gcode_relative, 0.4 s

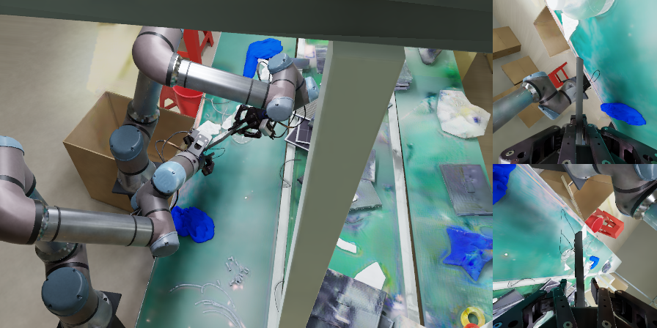R 298 237 275, 14 83 -54, -55 52 65, 44. L 370 336 263, -82 -21 -54, 56 -52 -64, 12. Camera 543 -616 1320, -8 61 -79, 99 13 0

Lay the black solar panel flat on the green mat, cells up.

T1 G91 G1 X0.1 Y2.6 Z-2.4 A0.0 B0.0 C0.0 S44.3
T2 G91 G1 X0.0 Y0.0 Z0.0 A0.0 B0.0 C0.0 S0.3
